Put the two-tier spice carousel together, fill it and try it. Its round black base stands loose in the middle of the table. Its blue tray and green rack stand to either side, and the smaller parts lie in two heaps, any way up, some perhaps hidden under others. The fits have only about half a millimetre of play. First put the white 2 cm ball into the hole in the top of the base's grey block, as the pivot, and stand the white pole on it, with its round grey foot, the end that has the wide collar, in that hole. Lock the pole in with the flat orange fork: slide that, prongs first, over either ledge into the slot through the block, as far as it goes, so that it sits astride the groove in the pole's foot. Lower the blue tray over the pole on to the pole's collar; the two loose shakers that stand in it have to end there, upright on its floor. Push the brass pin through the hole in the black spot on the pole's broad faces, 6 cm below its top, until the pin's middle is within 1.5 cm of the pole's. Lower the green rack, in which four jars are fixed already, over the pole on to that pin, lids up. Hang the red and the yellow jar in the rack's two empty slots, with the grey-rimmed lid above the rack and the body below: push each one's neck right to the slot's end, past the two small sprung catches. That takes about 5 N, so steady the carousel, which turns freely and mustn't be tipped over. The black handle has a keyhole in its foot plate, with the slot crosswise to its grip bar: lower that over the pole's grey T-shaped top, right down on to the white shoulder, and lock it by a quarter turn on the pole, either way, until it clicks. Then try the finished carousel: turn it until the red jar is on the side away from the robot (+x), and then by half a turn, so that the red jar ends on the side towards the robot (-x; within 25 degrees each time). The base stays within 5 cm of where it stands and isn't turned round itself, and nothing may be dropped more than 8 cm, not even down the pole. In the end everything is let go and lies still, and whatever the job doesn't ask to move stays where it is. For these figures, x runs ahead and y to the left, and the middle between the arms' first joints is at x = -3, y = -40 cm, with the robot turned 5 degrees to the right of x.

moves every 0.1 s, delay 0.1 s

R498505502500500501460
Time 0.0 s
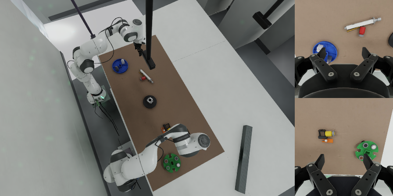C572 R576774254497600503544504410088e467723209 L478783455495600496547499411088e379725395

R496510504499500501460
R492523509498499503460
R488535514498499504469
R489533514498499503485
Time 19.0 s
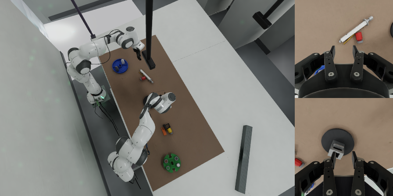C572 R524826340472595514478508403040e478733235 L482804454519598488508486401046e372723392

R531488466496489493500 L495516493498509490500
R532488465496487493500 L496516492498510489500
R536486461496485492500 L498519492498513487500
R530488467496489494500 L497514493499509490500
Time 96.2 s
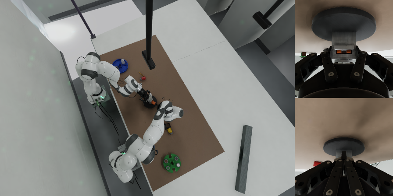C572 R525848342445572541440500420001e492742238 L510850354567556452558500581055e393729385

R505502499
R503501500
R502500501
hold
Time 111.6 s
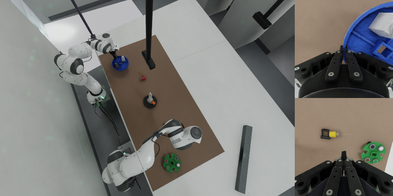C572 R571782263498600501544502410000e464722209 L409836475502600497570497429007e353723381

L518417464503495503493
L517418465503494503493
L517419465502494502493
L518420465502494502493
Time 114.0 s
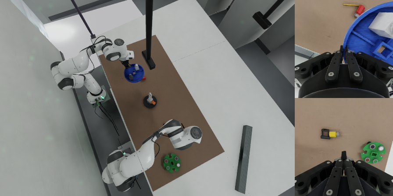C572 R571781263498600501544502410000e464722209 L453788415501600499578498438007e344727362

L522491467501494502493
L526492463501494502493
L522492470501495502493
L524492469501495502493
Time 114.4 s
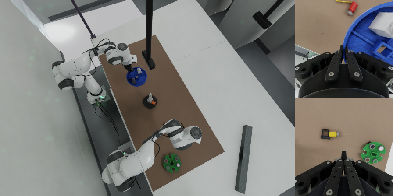C572 R571781263498600501544502410000e464722209 L460788404501600499579499439007e347726363

L525491468501494502493
L528491464501494501493
L524491470501495501493
L525492468501495501493
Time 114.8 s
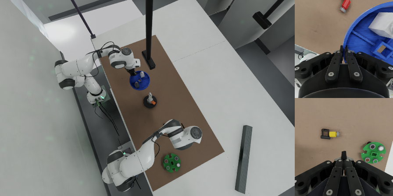C572 R571781263498600501544502410000e464722209 L467788395500600499580499441007e351725364

L527492467501495501493
L530492463501494501493
L525492469501495501493
L526492468501495501493
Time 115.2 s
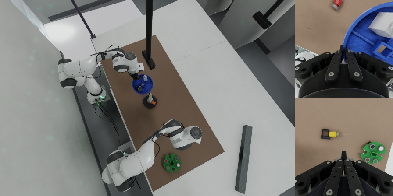C572 R571781263498600501544502410000e464722209 L474788385500600499581500442007e355724366

L527492469501495500493
L527493469502495500493
L524493472502495501493
L521495477503495501493
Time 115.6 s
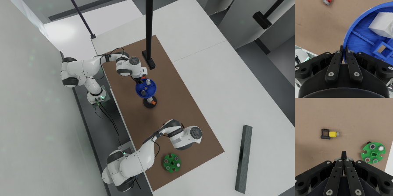C572 R571781263498600501544502410000e464722209 L480788376500600497582499443007e360724368

L518496484503495501493
L516496490504495501493
L513496493505496500493
L511495495505496500493
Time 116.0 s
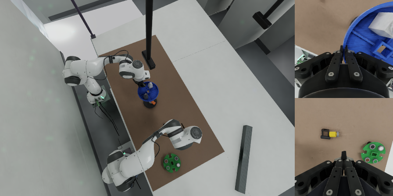C572 R571781263498600501544502410000e464722209 L485790369499600495583498445007e365723371

L510495496505496500493
L508494499506497500493
L507495500506497500493
L507497500506497500493
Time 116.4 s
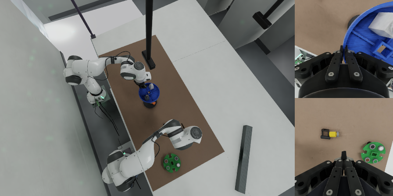C572 R571782263498600501544502410000e464722209 L487790367499600495584498445007e367723372

L507498500505496500493
L505497501505496500493
L504496503505497500493
L503494504506497500493
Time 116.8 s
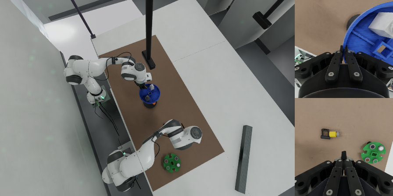C572 R571782263498600501544502410000e464722209 L488792366499600495584498446007e368723372

L503493504506497500493
L503493504506497500493
L503493504506497500493
L502493503504498500493
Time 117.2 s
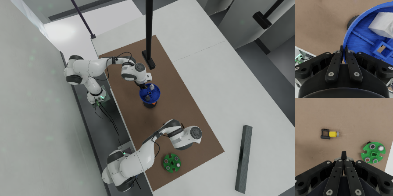C572 R571782263498600501544502410000e464722209 L488791366499600497585499447007e368723373

L501495502
L499497502
L498499502
L498501501
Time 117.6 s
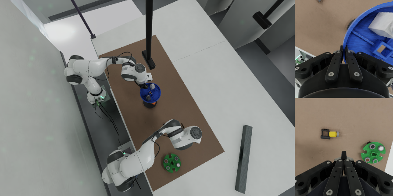C572 R571782263498600501544502410000e464722209 L489790367499600499585500448007e369723373

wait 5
L500503500
L501506499500500499493
L501509499
L501510499
L502509499
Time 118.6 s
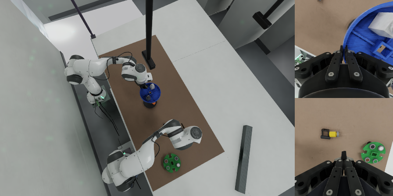C572 R571782263498600501544502410000e464722209 L489791367498600499585501447007e369723373

L502507499
L502506499
L502505500
L502505500
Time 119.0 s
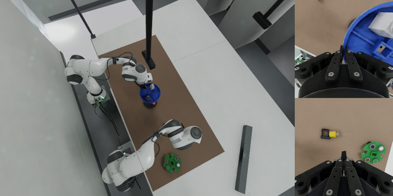C572 R571782263498600501544502410000e464722209 L489791367498600499585501447007e369723373

L501505500
L500503500
hold
hold
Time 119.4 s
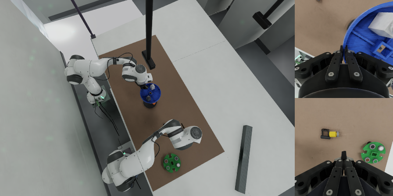C572 R571782263498600501544502410000e464722209 L489793367499600499585500447007e369723373

hold
L499498500
L499499500
L499499500
L499499500
L498499500
L498499500
L498499500
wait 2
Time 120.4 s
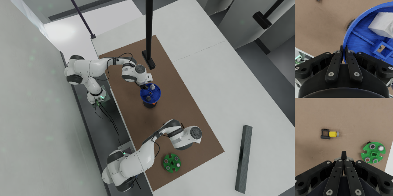C572 R571782263498600501544502410000e464722209 L489792366500600500585500447007e369723373

hold
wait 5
L501500500499500499493
L501501501
L501502501
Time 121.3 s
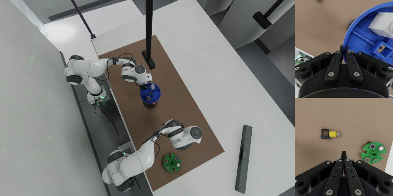C572 R571782263498600501544502410000e464722209 L489793367500600500585500448007e369723373

L500503500
L499503499
L499503499
L500503499
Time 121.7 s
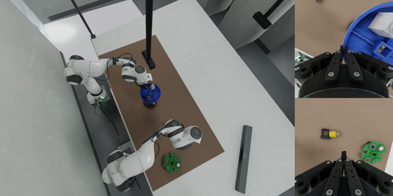C572 R571782263498600501544502410000e464722209 L489793367500600500585500448007e369723373

L500503499
L500504499
L499505498
L499505498
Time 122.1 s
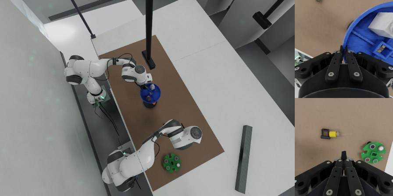C572 R571782263498600501544502410000e464722209 L489794367500600500586499448007e369723373

L499505498
L499505498
L499504498
L499503498
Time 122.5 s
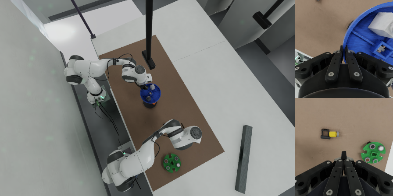C572 R571782263498600501544502410000e464722209 L489795367500600499586499448007e369723373

L499501498
hold
hold
hold
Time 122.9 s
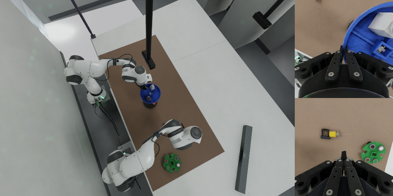C572 R571782263498600501544502410000e464722209 L489796367500600499586499448007e368723372

hold
hold
hold
hold
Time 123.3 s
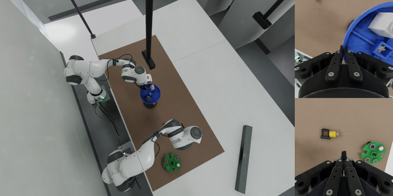C572 R571782263498600501544502410000e464722209 L489796366501600499585499448007e368723372

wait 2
L501500501
L501500502499500500493
L501501502
L501501502
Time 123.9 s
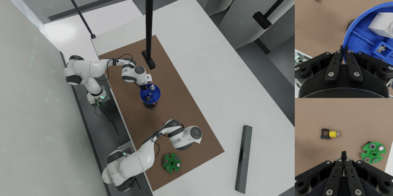C572 R571782263498600501544502410000e464722209 L489796367501600499585499447007e368723372

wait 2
L501501500
L501502500
L501502500
L501503500
L501503500
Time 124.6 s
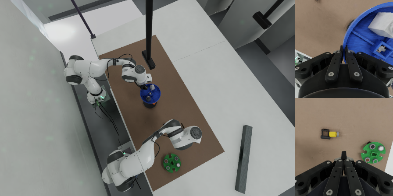C572 R571782263498600501544502410000e464722209 L489796367501600498585498448007e368723372

L501503499
L501503499
L501504499
L500504499
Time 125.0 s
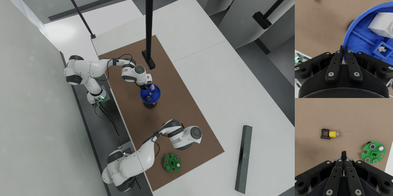C572 R571782263498600501544502410000e464722209 L489797367501600498585498448007e368723372

L500505499
L500506499
L500508499
L500511499
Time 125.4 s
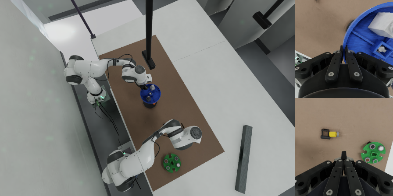C572 R571782263498600501544502410000e464722209 L490797367501600498585498448007e368723372

L499513500
L499512500
L499512500
L500512500
